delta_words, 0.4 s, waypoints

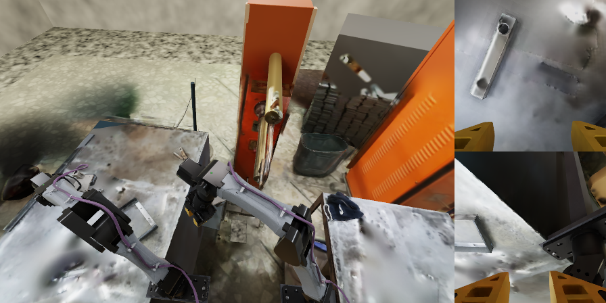R -99 670 281, -33 93 -14, 65 12 -75, 23. L -531 762 385, -6 91 40, 100 5 5, 46. Camera 852, 1 76 65, 100 -2 0

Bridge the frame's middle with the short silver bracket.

R right 1 down 1 tipaway 0 open 1 L left 37 down 8 away 8 tipaway 1 cw 15 tipleft 3 close 1
